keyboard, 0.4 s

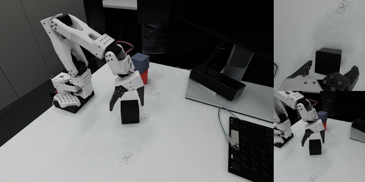R -6 306 325, 35 93 -12, -93 33 -15, 77. Camera 353, 0 62 79, 100 1 0

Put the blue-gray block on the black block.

> d10 r30 w17 q5 j1
